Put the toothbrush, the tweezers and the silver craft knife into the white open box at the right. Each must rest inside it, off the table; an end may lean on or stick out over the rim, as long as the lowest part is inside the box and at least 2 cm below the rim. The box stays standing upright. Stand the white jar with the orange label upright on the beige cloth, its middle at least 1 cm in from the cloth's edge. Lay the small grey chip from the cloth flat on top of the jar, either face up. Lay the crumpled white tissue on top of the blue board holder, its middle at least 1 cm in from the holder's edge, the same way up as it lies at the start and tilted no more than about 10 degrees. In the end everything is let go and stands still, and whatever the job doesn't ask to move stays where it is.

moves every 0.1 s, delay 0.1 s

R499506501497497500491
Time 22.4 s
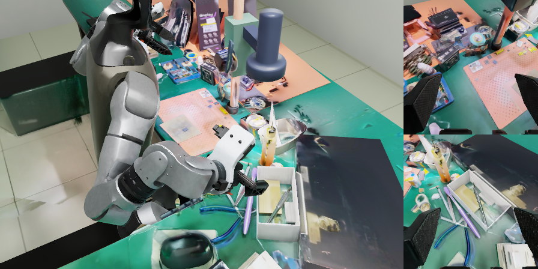C542 R523641380563558552565498424083e457635355 L480645507581558492493496400083e417641485

R498512502494493499491
R499513501493493499495
R499513501492492498487
R499514502491491498488
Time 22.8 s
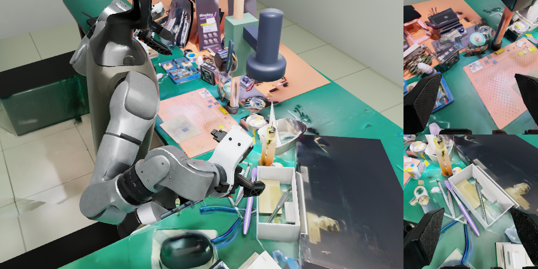C542 R522645380559561553570494429071e456635355 L480645507581558492493496400083e417641485

R498516502491490498494
R499512502493492498500
R499513502493493498487
R498514502491492498488
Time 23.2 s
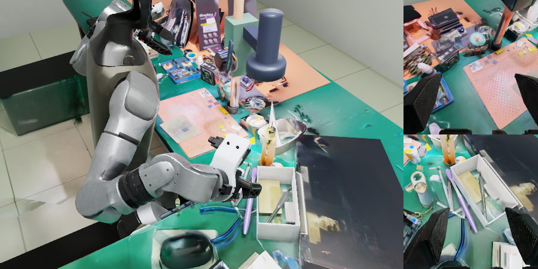C542 R521650381554565553577487437059e454634355 L480645507581558492493496400083e417641485

R498516502490491498494e496493498
R499512501492492498500e497493497
R499512502493492498487
R500513502492491498487
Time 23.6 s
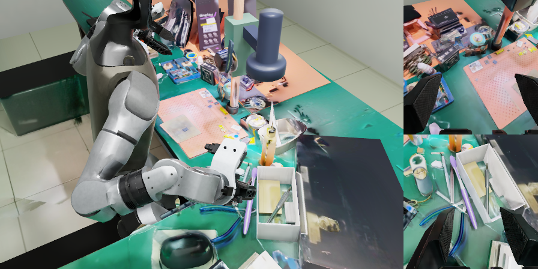C542 R519656382550570552582481446047e453632355 L480645507581558492493496400083e417641485

R499515502490490498494
R499512501492492498500
R499513501492492498488
R500514501491491498488
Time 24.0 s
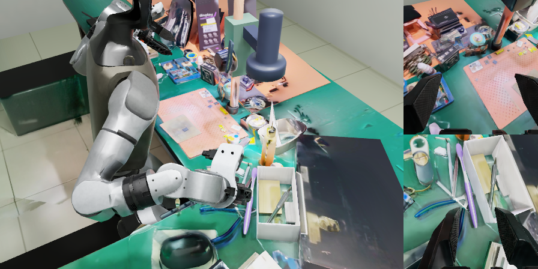C542 R518661382545574550587476457035e453632354 L480645507581558492493496400083e417641485

R500515502490489498493
R500510502493492498500
R501509501494495498491
R501510502495496498491
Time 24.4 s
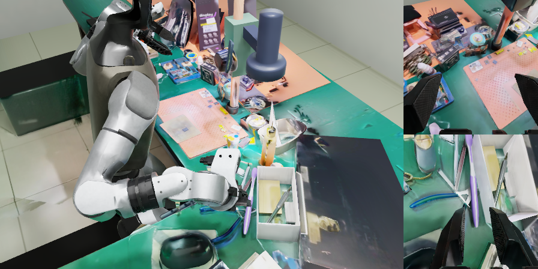C542 R517667383541578547591472468024e454631354 L480645507581558492493496400083e417641485

R502511502494495499495
R502510502495495499500
R502509502495495498500
R502507501496496498500
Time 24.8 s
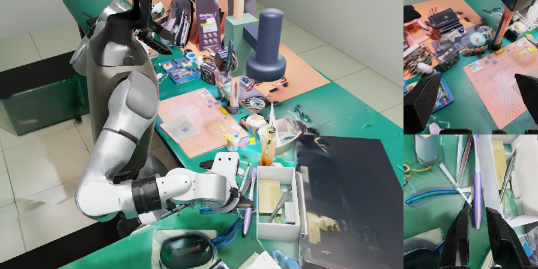C542 R517671383538581544592470474017e455631353 L480645507581558492493496400083e417641485

R503505502497498498500
R505505502
R505505502498500499500
R504504501
